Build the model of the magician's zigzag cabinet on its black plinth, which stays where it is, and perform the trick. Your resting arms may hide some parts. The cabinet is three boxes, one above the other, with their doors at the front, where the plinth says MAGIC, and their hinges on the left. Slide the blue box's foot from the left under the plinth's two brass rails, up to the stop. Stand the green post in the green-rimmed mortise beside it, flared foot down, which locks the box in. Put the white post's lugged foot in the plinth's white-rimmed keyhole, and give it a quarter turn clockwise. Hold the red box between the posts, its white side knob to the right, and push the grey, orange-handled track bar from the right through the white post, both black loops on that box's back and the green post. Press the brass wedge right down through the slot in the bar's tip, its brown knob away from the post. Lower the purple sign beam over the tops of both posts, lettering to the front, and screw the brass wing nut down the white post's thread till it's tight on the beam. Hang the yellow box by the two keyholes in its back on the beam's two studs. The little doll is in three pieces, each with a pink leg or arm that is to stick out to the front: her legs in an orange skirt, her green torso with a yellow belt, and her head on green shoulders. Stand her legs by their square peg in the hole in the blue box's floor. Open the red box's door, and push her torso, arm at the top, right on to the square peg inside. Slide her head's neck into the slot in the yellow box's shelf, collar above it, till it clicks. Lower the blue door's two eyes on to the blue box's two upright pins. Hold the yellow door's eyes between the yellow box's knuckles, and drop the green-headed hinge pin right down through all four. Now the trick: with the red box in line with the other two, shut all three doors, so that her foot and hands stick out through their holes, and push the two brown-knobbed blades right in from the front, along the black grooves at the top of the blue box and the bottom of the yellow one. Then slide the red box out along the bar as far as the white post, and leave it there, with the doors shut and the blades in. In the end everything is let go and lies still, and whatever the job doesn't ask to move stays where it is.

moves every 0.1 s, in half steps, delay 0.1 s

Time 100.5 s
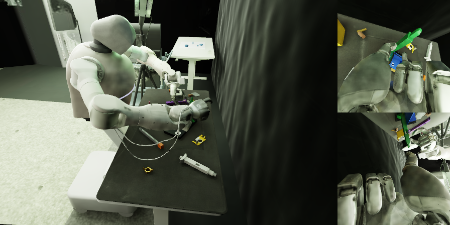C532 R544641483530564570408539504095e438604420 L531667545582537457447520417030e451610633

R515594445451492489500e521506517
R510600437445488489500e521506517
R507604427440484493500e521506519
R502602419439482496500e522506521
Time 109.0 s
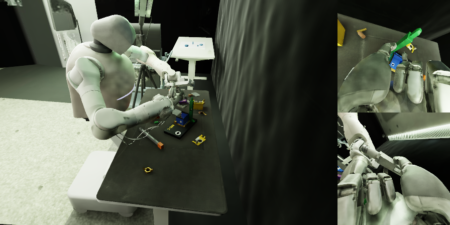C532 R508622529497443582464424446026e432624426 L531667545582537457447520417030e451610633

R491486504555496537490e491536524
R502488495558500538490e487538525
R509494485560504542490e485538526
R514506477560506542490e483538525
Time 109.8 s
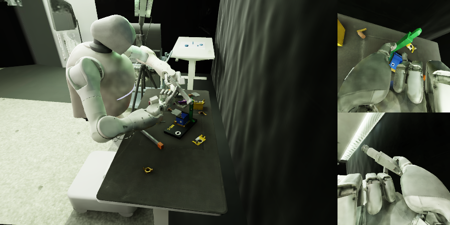C532 R513624520549413509487483402026e426640437 L531667545582537457447520417030e451610633

R517568458549518542490e474530526
R512574462544520542490e474526526
R506578465539520540490e475524524
R500578470533518536490e477520521
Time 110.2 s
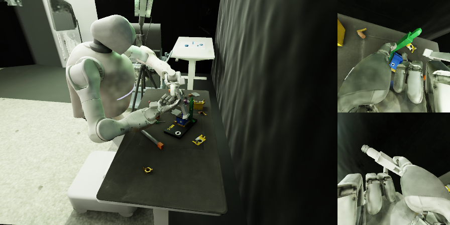C532 R517640510572437472473512404026e421646443 L531667545582537457447520417030e451610633

R496574476529518531490e480518520
R492566482523516527490e483514516
R490554487519512522490e483510512
R492538491514508516490e488508507
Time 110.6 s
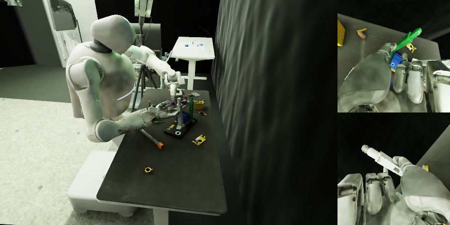C532 R516656505579462452457523413026e417649447 L531667545582537457447520417030e451610633

R495522493508504509490e493504503
R499508498e496502502
hold
hold
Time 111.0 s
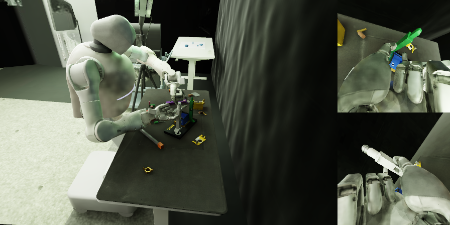C532 R515660504580470447453524415026e415650448 L531667545582537457447520417030e451610633

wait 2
R498502501
R497504499497500499490
R497506499
R497508499497502499490
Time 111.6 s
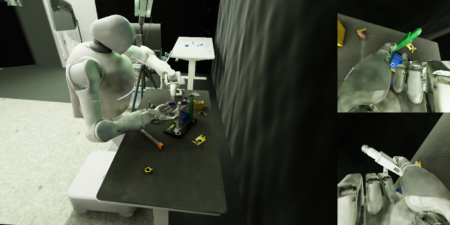C532 R515661504579469448453524415026e415650448 L531667545582537457447520417030e451610633

R498506501
R500506500
R500508500
R500508500
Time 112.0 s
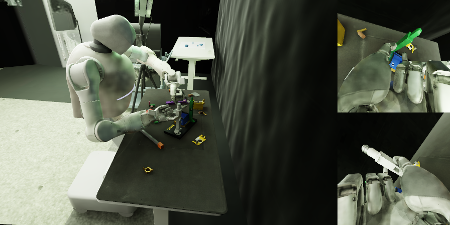C532 R515662504579468448453523415026e415651448 L531667545582537457447520417030e451610633

R500506500
R500500500
hold
hold
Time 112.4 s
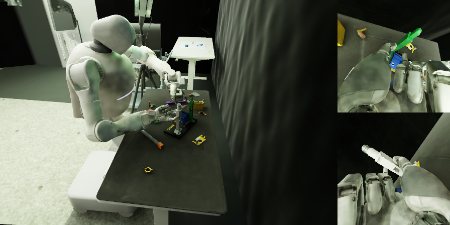C532 R515662504579468447453524415026e415651449 L531667545582537457447520417030e451610633

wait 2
R500500500
R500498500
hold
R500498500497502499490
R500502500
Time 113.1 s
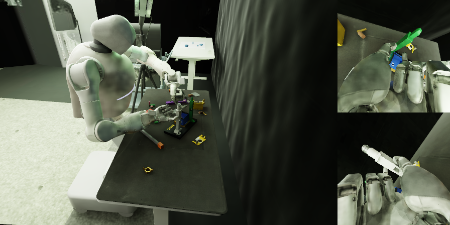C532 R515662504579468447453523415026e415651449 L531667545582537457447520417031e451610633

R500504500
R500504500
R500504500e488506507
R500506500e488506507
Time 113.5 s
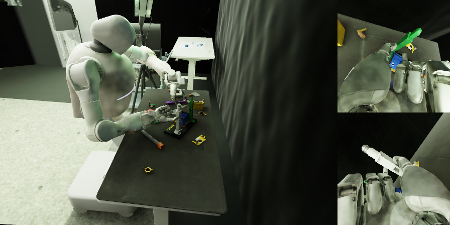C532 R515663504578467447452523415026e415651449 L531667545582537457447520417031e451610633

R500506500
R500506500
R500506500
R500506500
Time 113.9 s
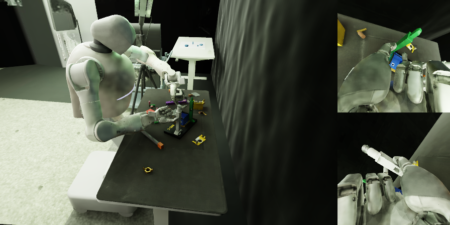C532 R515665504578467447452523415026e414652450 L531667545582537457447520417031e451610633

R500506500
R500504500
R500504500
R500506500
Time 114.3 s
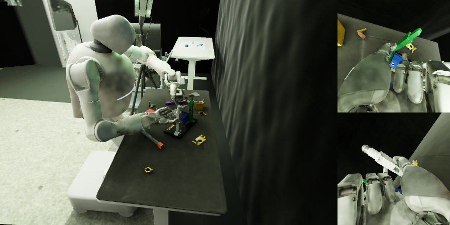C532 R515666504578467447452523415026e414652451 L531667545582537457447520417031e451610633

R500500500
hold
hold
hold
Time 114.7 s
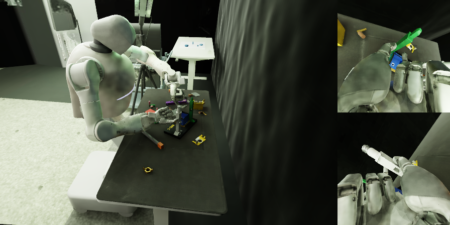C532 R515666504578467447452523415026e414652451 L531667545582537457447520417031e451610633

hold
R500502500499500498521
R500502500499500498521
R500500500500500500518
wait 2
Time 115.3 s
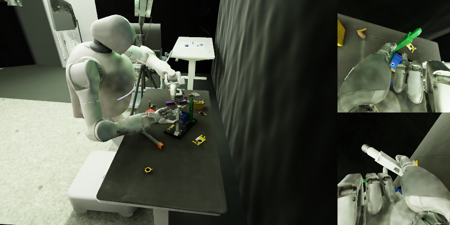C532 R515666504578467447452523415042e414652451 L531667545582537457447520417031e451610633

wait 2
R495498502
R490496507
R488496507
R490498507
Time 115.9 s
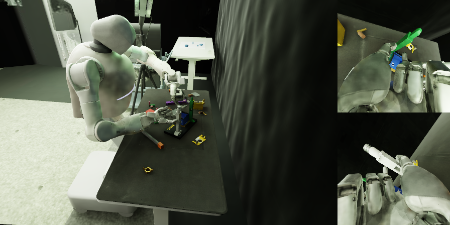C532 R513666505578467447452523415042e413652451 L531667545582537457447520417031e451610633

R492498506
R492496506
R493496503e485506506
R493498503e484506507
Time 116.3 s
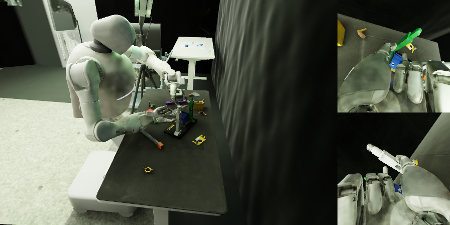C532 R512665506578466447452523415042e412653451 L531667545582537457447520417031e451610633

R493500505
R495498504
R495498504
R493498505
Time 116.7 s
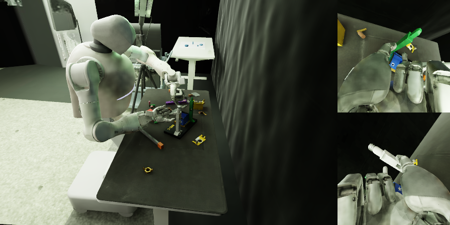C532 R510665507578467447452523415042e410653452 L531667545582537457447520417031e451610633

R493496505
R495496502
R495498502
R495498502e486506508
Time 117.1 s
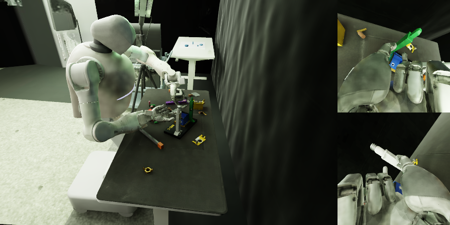C532 R509665507578467447452523415042e410654452 L531667545582537457447520417031e451610633

R493498505e484506509
R493500505
hold
hold
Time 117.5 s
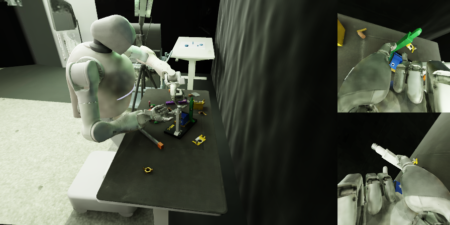C532 R508664508578467447452523415042e408654453 L531667545582537457447520417031e451610633

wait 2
R500480500e502498495
R500446500e505492482
R500442500e505492481
R500472500e502496490
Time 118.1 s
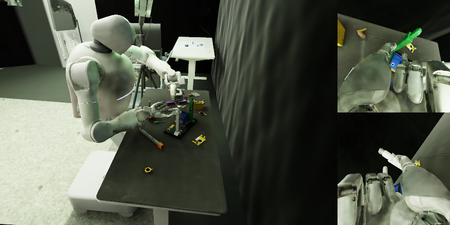C532 R508657508578467447452523415042e408653451 L531667545582537457447520417031e451610633

R500496500
hold
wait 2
R502504499502498504500e498498495
R501516493501490508500e489496485
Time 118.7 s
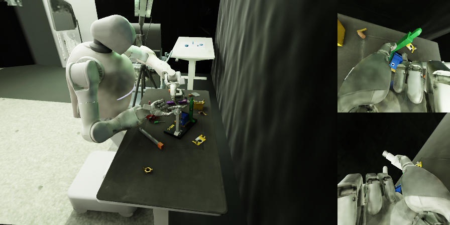C532 R508655508578467447452523415042e408653450 L531667545582537457447520417031e451610633

R501528487502482514500e476490471
R497538484506474519500e469484459
R488538483513468520500e466478452
R479530483520464520500e463470446
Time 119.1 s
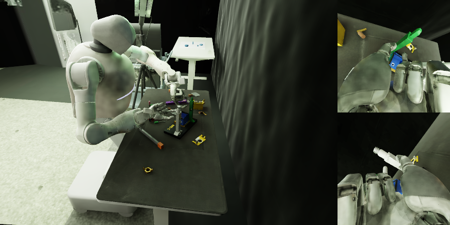C532 R508662506589479460464522409042e403650443 L531667545582537457447520417031e451610633

R473518483524464520500e463466446
R469506483528464518500e466462447
R467494488531466515500e471462454
R468486492529474511500e477466462
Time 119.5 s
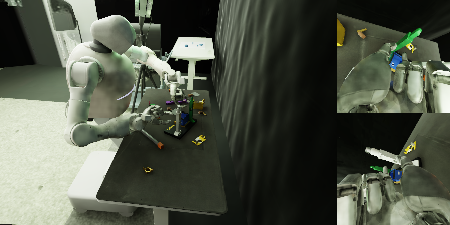C532 R502665503599498484486537408042e396643432 L531667545582537457447520417031e451610633

R475484493523480507500e484474472
R485488496513488505500e490484482
R495494498505496502500e497494493
hold
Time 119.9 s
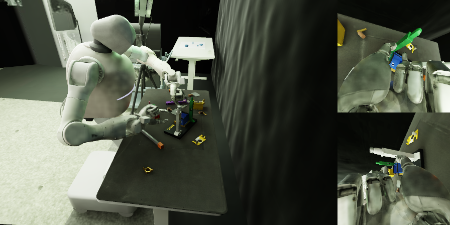C532 R498663502600505497495549413042e393638427 L531667545582537457447520417031e451610633

hold
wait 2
R502504505496496502500e507498497
R505514517489486505500e526492491
R511528526479472507500e547484482
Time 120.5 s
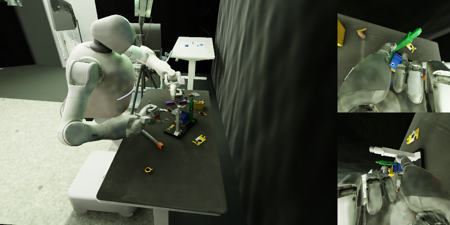C532 R498663503600506500497547412042e395637426 L531667545582537457447520417031e451610633

R516540521469464509500e559474476
R518546505461464511500e564464472
R519548483456468510500e560456472
R520544465458474509500e546456476
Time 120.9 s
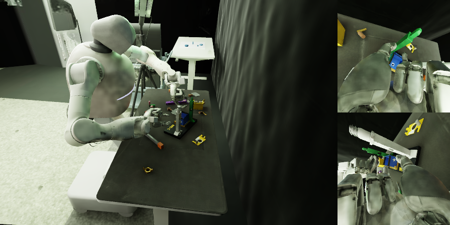C532 R501673507596517523518525405042e406631421 L531667545582537457447520417031e451610633

R515534460466482508500e533464481
R511518469480490504500e519476488
R503506488492496501500e507490495
hold
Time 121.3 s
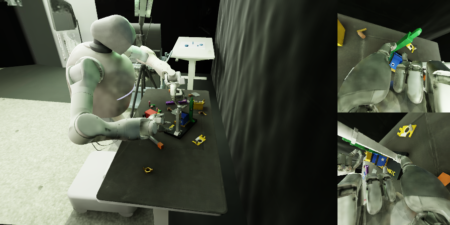C532 R504679500592527529529506404042e413625418 L531667545582537457447520417031e451610633

hold
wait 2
R512510503503502501500e512506508
R541526513e540516522
R562532523e561518534
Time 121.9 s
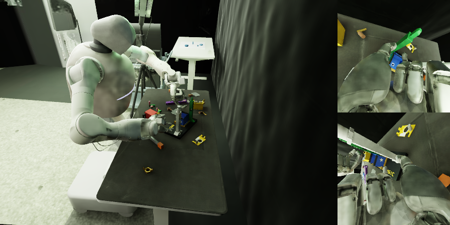C532 R506681500592528529528506404042e415625419 L531667545582537457447520417031e451610633

R551520521499498498500e551512528
R523504512e523504512
R503500503
hold
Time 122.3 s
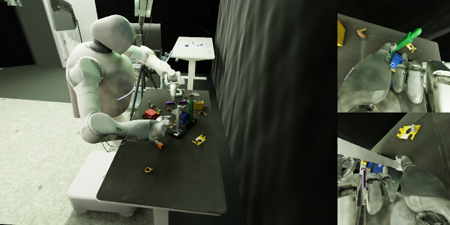C532 R514685503592527529529506404042e423627423 L531667545582537457447520417031e451610633

hold
hold
R500500500500500500540
R500500500500500500540
R500500500500500500529
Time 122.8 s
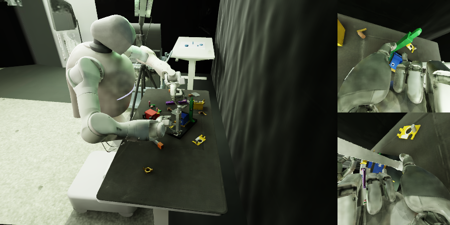C532 R514685503592527529529506404071e423627423 L531667545582537457447520417031e451610633

R500500500500500500515
R500500500500500500506
hold
hold
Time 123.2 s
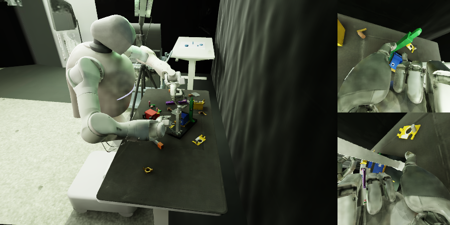C532 R514685503592527529529506404092e423627423 L531667545582537457447520417031e451610633

hold
R500502504
R501504506
R501504506
R502504505
R502504505
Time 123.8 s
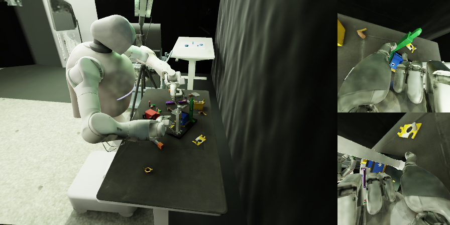C532 R514685504592527530529506405092e424628424 L531667545582537457447520417031e451610633

R502504505
R502502504
R500502504
R500504504
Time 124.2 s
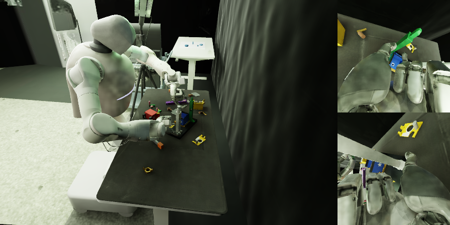C532 R514686505592527530529506405092e424629425 L531667545582537457447520417031e451610633

R502504505
R502504505
R501504506
R501504506
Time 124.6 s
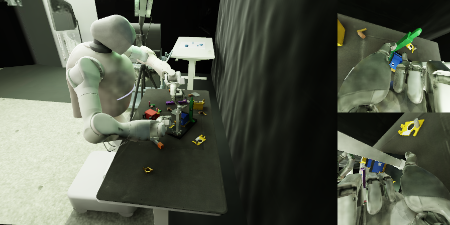C532 R514687507592527530529506405092e425629426 L531667545582537457447520417031e451610633

R502502504
R502502504
R502504505
R502504505
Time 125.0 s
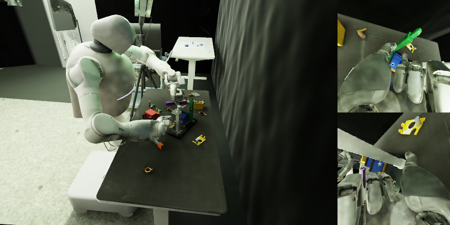C532 R514687508592527530529506405092e425630426 L531667545582537457447520417031e451610633

R501504506
R501504506
R502504505
R502504504
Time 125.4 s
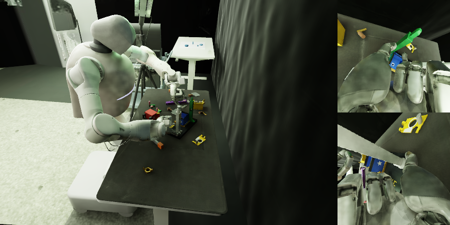C532 R515688509592527530529506405092e425631427 L531667545582537457447520417031e451610633

R499502503
R497502503
R495502504
R493502505
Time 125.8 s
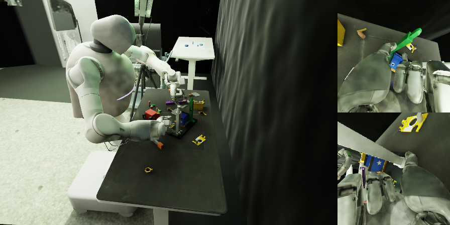C532 R514689509592527529529506404093e425631427 L531667545582537457447520417031e451610633

R500500500
R500500500
hold
hold
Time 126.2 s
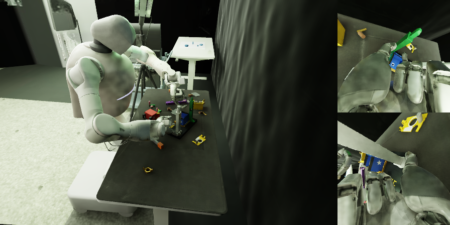C532 R514689509592527529529506404093e425631427 L531667545582537457447520417031e451610633

hold
R496500502
R493500503
R493500503
R493500503
R491502504
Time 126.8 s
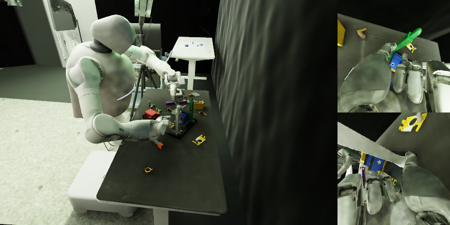C532 R513689509592527529528505404093e425631427 L531667545582537457447520417031e451610633

R500500500
R500500500
hold
hold
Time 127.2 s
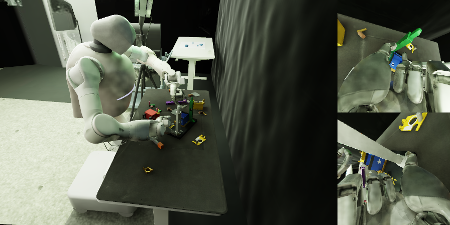C532 R513689509592527529529506404093e425631427 L531667545582537457447520417031e451610633

hold
R496500502
R494500501
R492500501
R492500501
R494500501
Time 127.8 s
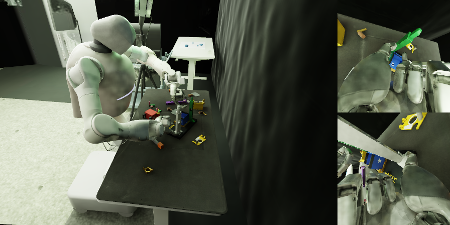C532 R512689510592527529529506404093e424631427 L531667545582537457447520417031e451610633

R494500501
R494500501
R494502501
R494502501
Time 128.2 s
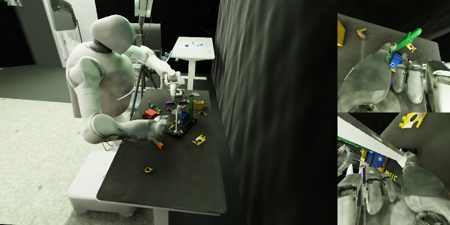C532 R510689510592527530529506405093e424631426 L531667545582537457447520417031e451610633

R496500500
R496500500
R496500500
R496500500
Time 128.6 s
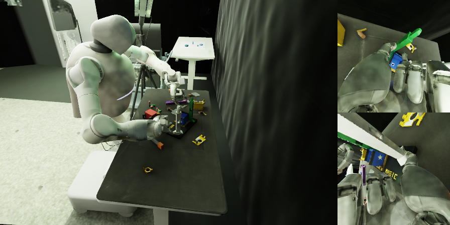C532 R509689511592527530529506405093e423631426 L531667545582537457447520417031e451610633

R494500501
R496500500
R496500502
R497500503
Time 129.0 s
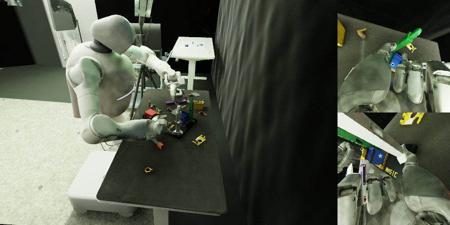C532 R508689511592527530529506405093e422631426 L531667545582537457447520417031e451610633

R496500502
R496498502
R496500502
R497500503
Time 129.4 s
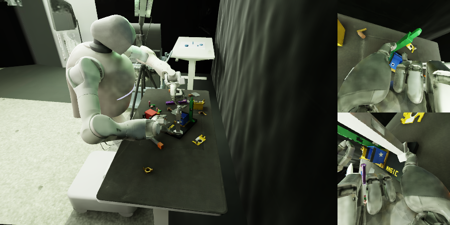C532 R506689512591527530529506405093e422631426 L531667545582537457447520417031e451610633

R497500503
R498500505
R498500505
R497498503
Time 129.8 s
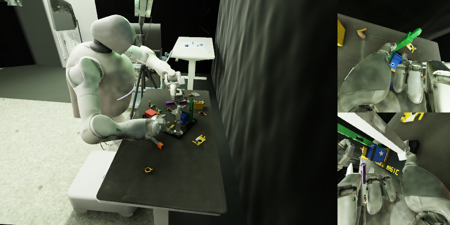C532 R506689513592527530529506405093e422631426 L531667545582537457447520417031e451610633

R499498503
R500500504
R500500504
R498500505
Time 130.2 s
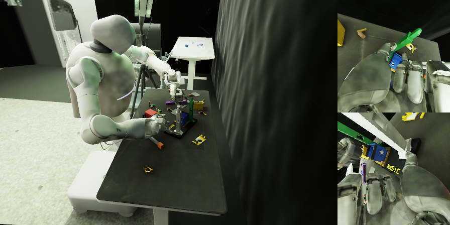C532 R505689514592527530529506405093e422631426 L531667545582537457447520417031e451610633

R500500504
R501500506
R501498506
R500500500
